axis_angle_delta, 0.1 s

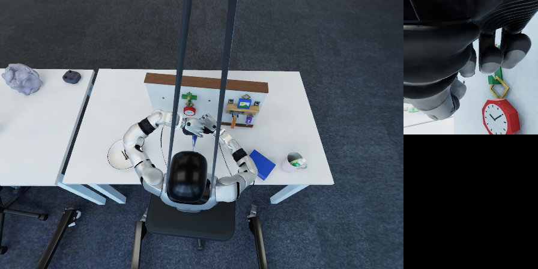R 342 12 171, -2 82 -58, 44 53 73, 15, tips -42 81 125, -38 108 127, -32 75 77, -47 78 73, -57 81 60. L 255 7 235, 6 0 -100, -9 -100 -1, 18, tips 14 82 129, 12 113 129, 14 81 76, 29 84 75, 42 84 66. Camera -196 -47 1057, 48 3 -88, 9 -100 2

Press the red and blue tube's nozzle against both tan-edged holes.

right position: 0.0 -0.1 0.3; rotation: -0.76 -0.06 0.65 2.1; gripper: 0.0; thumb: 0.0 0.0 0.0; index: 0.0 0.0 0.0; little: 0.0 0.0 0.0
left position: 0.1 0.1 -0.1; rotation: 0.95 -0.02 -0.30 4.0; gripper: 0.0; thumb: 0.0 0.0 0.0; index: 0.0 0.0 0.0
